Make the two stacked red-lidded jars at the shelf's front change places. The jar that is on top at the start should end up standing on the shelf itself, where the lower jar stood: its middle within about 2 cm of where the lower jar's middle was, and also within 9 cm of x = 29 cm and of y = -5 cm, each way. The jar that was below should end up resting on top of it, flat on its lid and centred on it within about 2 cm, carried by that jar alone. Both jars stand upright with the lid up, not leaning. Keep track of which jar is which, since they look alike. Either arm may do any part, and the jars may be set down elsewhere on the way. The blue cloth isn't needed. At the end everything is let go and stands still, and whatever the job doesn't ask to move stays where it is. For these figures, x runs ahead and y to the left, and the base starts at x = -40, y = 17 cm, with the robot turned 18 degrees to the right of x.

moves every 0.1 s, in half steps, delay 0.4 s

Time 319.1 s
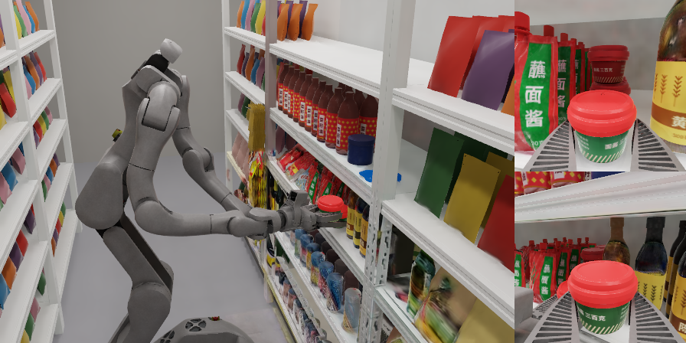C520 R573683657576516563563501423083e423654595 L586706690592515536537500407093e454649705 E500542

L469506491
L469506491
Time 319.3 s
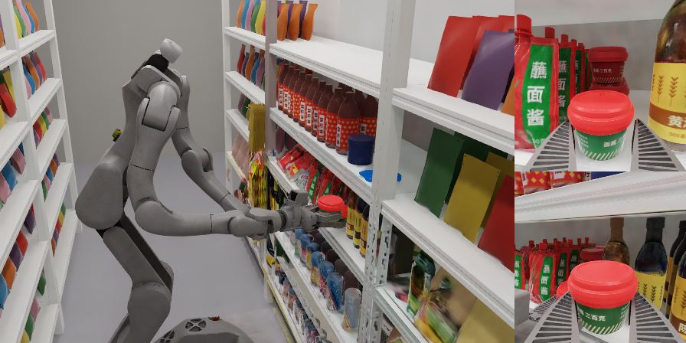C520 R573683657576516563563501423083e423654595 L585706689592515536537500407093e452650705 E500542

L471504491
L471504493
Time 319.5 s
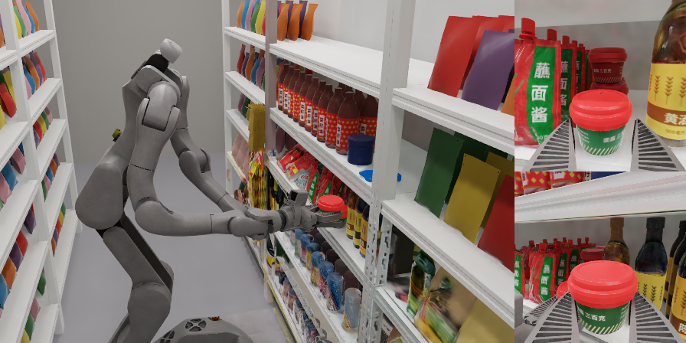C520 R573683657576516563563501423083e423654595 L583706689592515536537500407093e451650705 E500542

L469504493
L469506493
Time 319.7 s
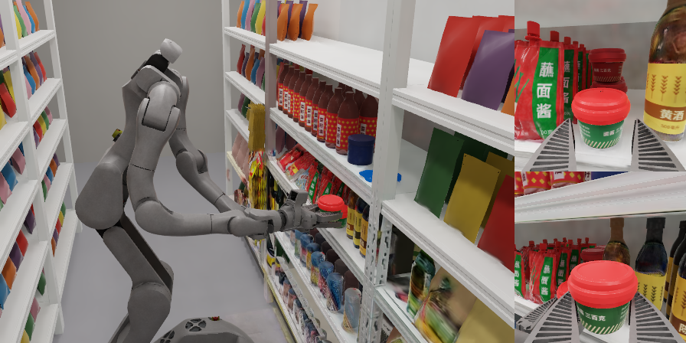C520 R573683657576516563564501423083e423654595 L580706687592515536537500407093e447651705 E500542

L468506495
L468504497
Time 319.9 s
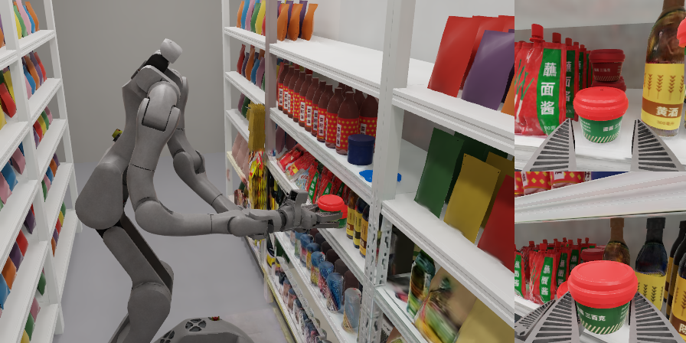C520 R573683657576516563564501423083e423654595 L577706686592515536537500407093e445652705 E500542

R501500510 L468504503500502502500e449510505
R502500522500502500490 L469506509500506502500e440510512
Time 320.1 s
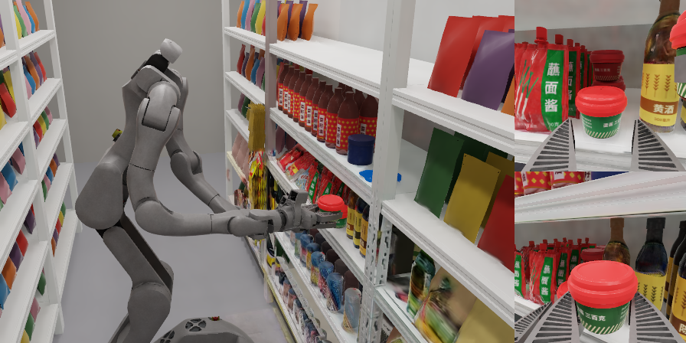C520 R573683657576516563564501423083e423654595 L575705685592515536537500407093e442653705 E500542

R501502532 L468510515502506502500
R501502532498502500490 L470508519502506502500
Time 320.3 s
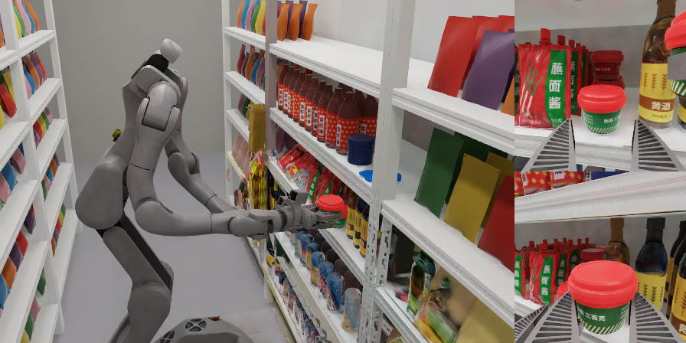C520 R573683657576516563564501423083e423654595 L572705685592515536537500407093e439653705 E500542

R503502530 L476506522502508502500
R503500532498502500490 L477508526502508502500
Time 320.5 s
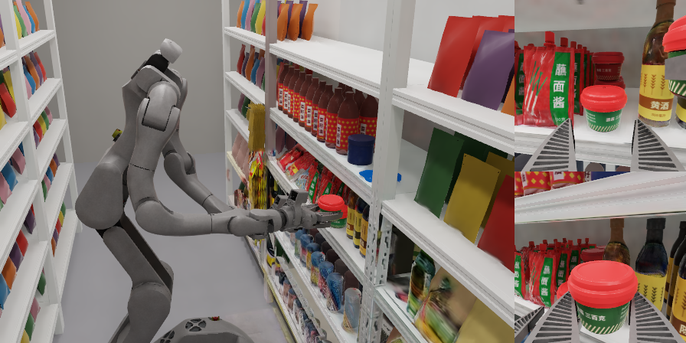C520 R573682658576515563563501423082e423655595 L569705685593515535535499406093e435654706 E500542

R503500530 L477512528500508502500
R501500530500502498490 L477512528500508502500
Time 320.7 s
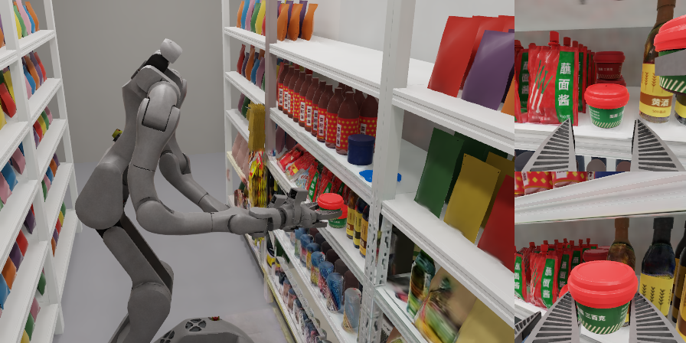C520 R573683661577516562563501422082e423655597 L567705686593515533533499406093e430655708 E500542

R503502530500504498490 L477510528502506502500
R501502532 L477508528502506504500e459496526
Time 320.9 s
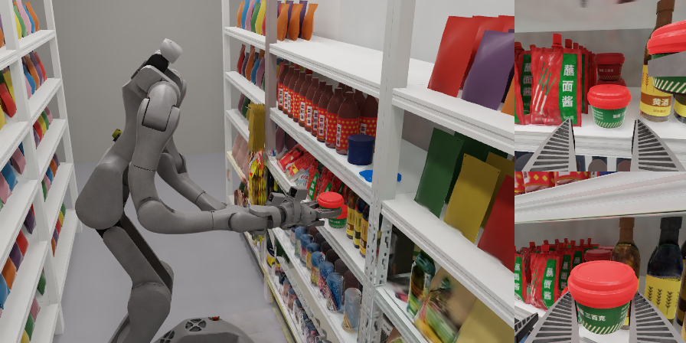C520 R573683664577516562562501422082e423655598 L565704688594515530530500405093e425655711 E500542

R501498532 L479506526500506504500e459496524
R503500530498502500490 L479504524500506502500
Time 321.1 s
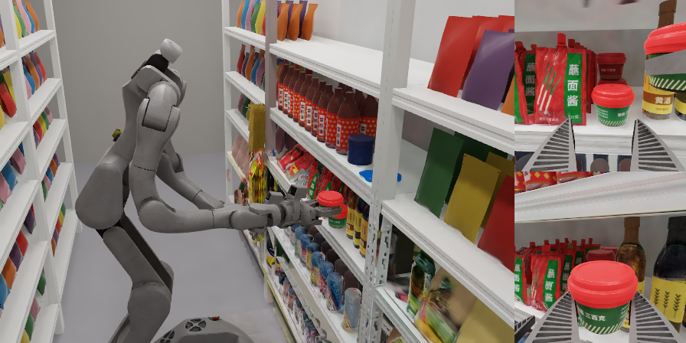C520 R574682667577516561562501421082e424655600 L563705690595515527527500404093e421656714 E500542

R503502530 L481498524
R503502530 L483494524500502502500
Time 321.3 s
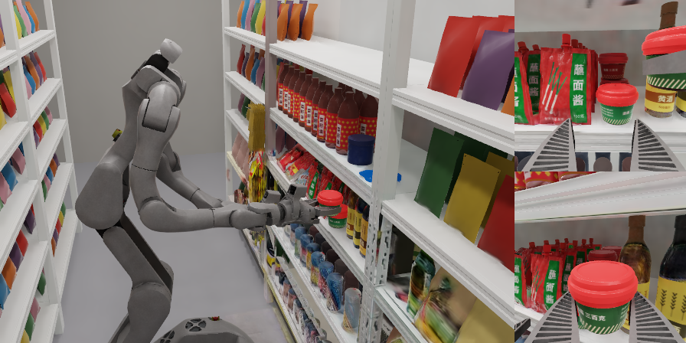C520 R574683670578515560561501421082e424655602 L561704693596515524525500403093e418655717 E500542

R503502530498502500490 L486492523
R505502531 L485492525500502502500
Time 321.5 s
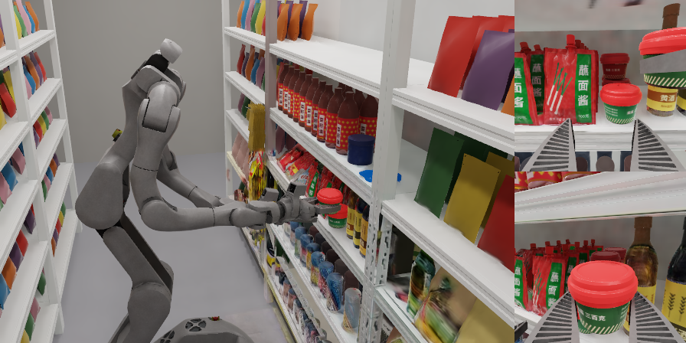C520 R574682673579515560561501420082e424655604 L560704695596515522522500403093e414655720 E500542

R507502531500502500490 L486492523500504502500
R509502529 L486494523
